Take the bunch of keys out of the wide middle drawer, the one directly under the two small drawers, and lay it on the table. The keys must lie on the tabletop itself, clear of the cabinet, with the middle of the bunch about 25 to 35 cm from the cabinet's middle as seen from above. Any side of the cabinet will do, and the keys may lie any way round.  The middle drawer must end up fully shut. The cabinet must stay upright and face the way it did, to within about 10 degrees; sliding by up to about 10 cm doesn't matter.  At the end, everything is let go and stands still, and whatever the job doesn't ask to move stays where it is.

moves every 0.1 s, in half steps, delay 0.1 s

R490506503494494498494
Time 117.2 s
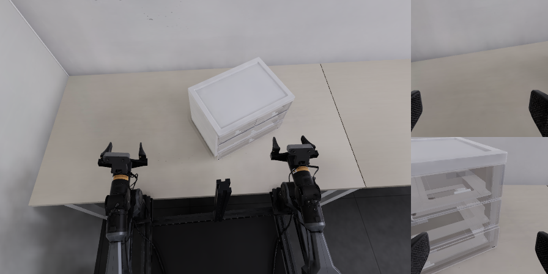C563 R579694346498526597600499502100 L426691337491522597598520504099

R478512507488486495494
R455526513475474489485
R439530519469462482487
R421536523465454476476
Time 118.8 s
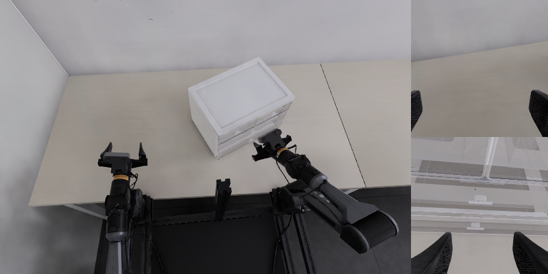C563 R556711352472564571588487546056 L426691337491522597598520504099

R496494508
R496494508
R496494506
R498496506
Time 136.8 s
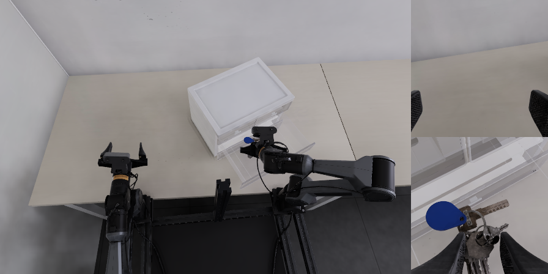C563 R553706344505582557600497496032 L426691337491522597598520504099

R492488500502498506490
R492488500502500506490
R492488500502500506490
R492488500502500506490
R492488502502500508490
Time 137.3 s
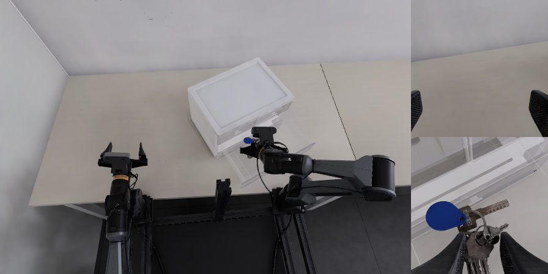C563 R553706344505582557600497497032 L426691337491522597598520504099

R492488502502500508490
R492488502502500508490
R480478497501496510490
R468468492501492514490
R445452477501484522490
R428440464500478526490
R405446444503456520490
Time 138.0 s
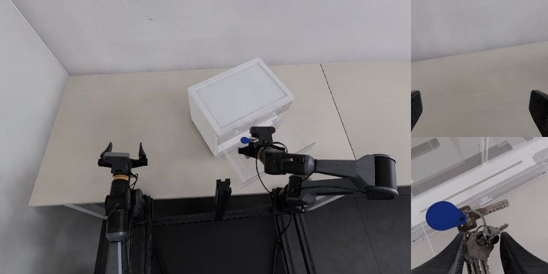C563 R548702342497582557600502502032 L426691337491522597598520504099

R392454432505440514490
R394468434516426499490
R397476444527420488490
R402482454535416480490
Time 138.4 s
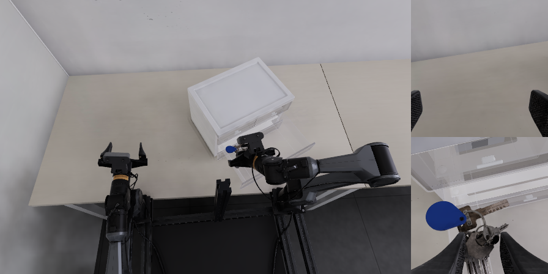C563 R534697332477579556594503534032 L426691337491522597598520504099

R404486458539416476490
R394484470543420476490
R381482479545422477490
R374490493516456499490
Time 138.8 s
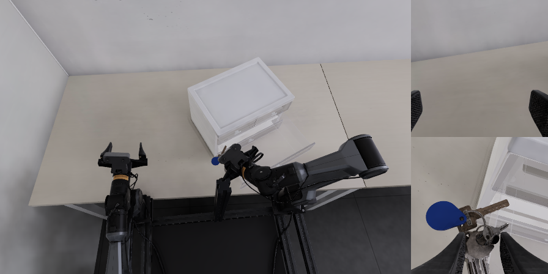C563 R519697327465572560569477568032 L426691337491522597598520504099

R372502503485490519490
R391514516458528536490
R411518521447548543490
R424534526444564539490
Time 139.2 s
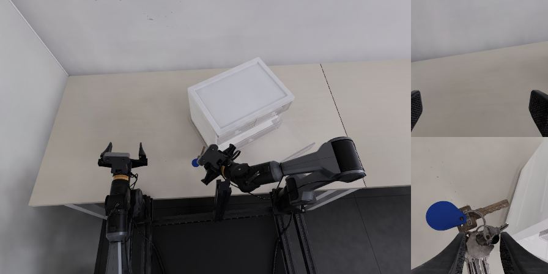C563 R501700329458573554567484573032 L426691337491522597598520504099

R426548530444572535490
R423572544463556518490
R421586554480538503490
R425588558498510492490
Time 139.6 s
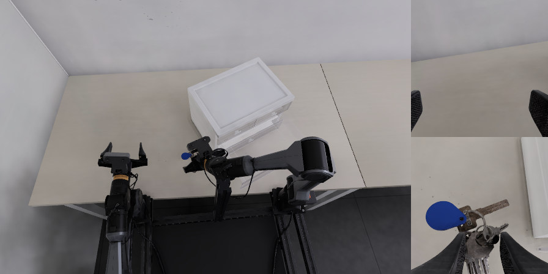C563 R491711335469581550589507545032 L426691337491522597598520504099

R426582560509492488490
R439566547508486492490
R450554535506488496490
R463544520502492500490
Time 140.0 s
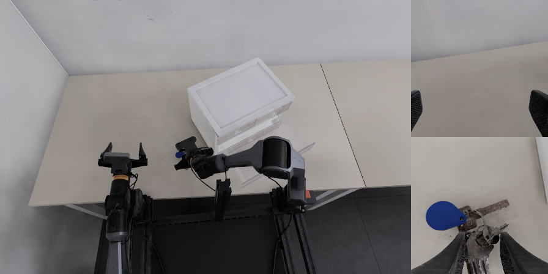C563 R482728344477583551589496546032 L426691337491522597598520504099

R473540512498496500490
R480532507
R482524503
R482508503498500506518
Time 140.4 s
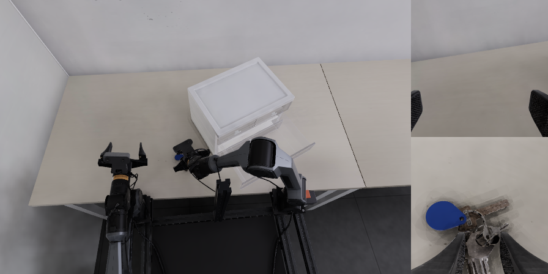C563 R481737345479584550588493548032 L426691337491522597598520504099

R484500501498500506518
R488498499498500504515
R490498499
R490498499
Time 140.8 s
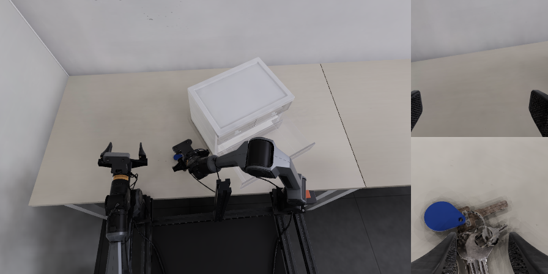C563 R479737346478583551588494547047 L426691337491522597598520504099

R492498500
R492498500
R492498500
R492498500
R492498498
R492498498
R492498500
R492498500
R492498498
R492498498
R492498500
R492498500
R494498498
R494496500
R494496500
R494480500502498506500
R494464500506498508500
R500432494513496513500
R509404488521494517500
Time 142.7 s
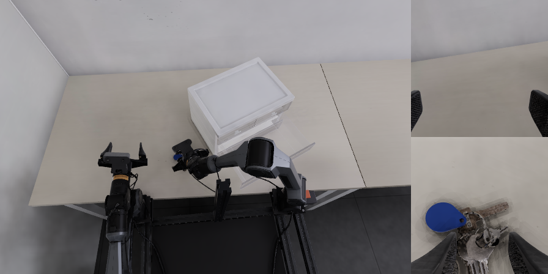C563 R479736346477582552588494548047 L426691337491522597598520504099

R536392464525488515491
R561394441525482513491
R584398433521470515487
R594400435517460517491
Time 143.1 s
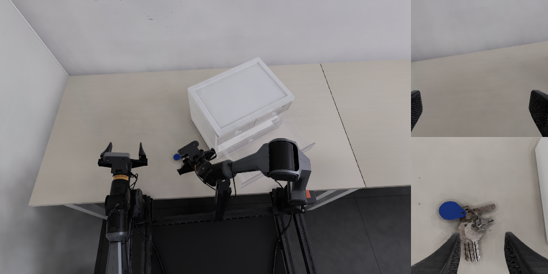C563 R486721339467574559583494555038 L426691337491522597598520504099

R598408432521460515488
R597418421525464513492
R606436426513484515489
R621448443497504518492
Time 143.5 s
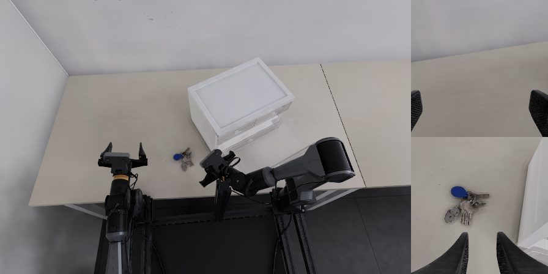C563 R502707327449564557570492571023 L426691337491522597598520504099

R625462449465524520490
R625472447441534521493
R611480422421524509493
R598484399414506499500
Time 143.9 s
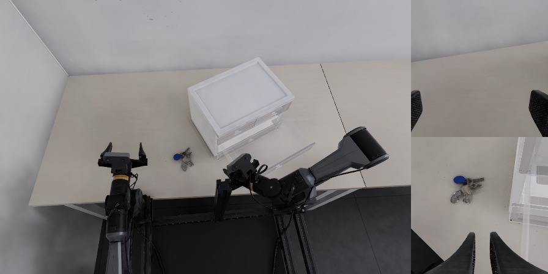C563 R521700317446568550576514563011 L426691337491522597598520504099

R596504391423486480495
R602524392436472466500
R598554436468466456496
R590574475495462454500
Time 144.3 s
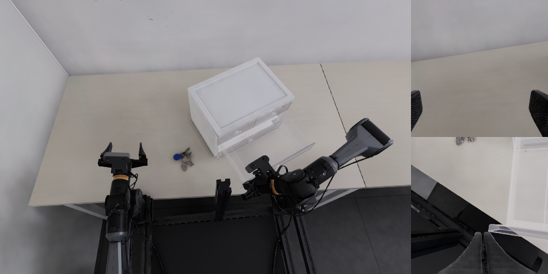C563 R537702302453587517576531557000 L426691337491522597598520504099

R559576517514470465500
R536566540521480475500
R501538552520494497500
R475518555515502515500
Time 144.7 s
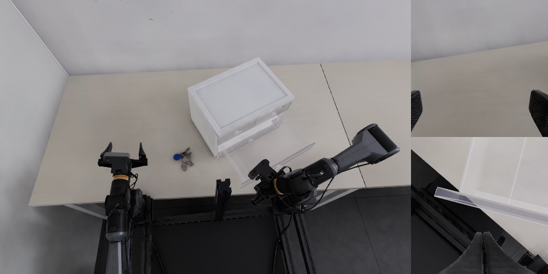C563 R547713305469594517572511568000 L426691337491522597598520504099

R458504564516504527500
R450498569518502535500
R446492571520498535500
R444488575522496537500
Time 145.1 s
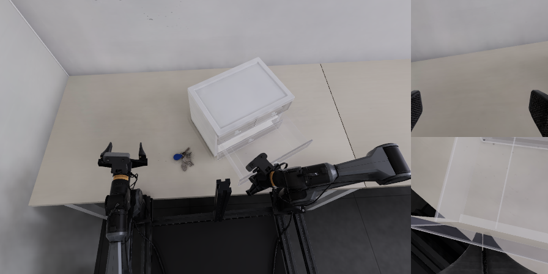C563 R542716315461588527574513566000 L426691337491522597598520504099

R446486573522496535500
R446486569520498533500
R444486569522502533500
R444484573522506531500
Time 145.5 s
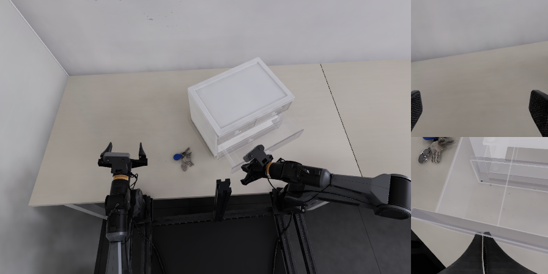C563 R536716327448578536572517567000 L426691337491522597598520504099

R443482579524510527500
R444478573525510525500
R458478562523512517500
R464478568525518511500
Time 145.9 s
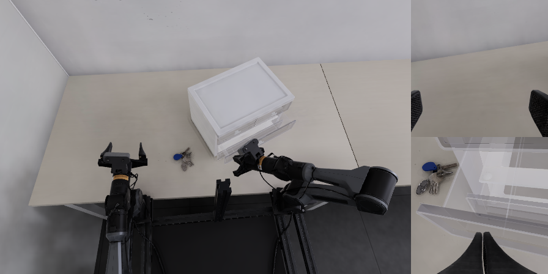C563 R528717337442569544572518567000 L426691337491522597598520504099

R464480574526520505500
R464476572526518505500
R468474564522516505500
R473476551518512505500
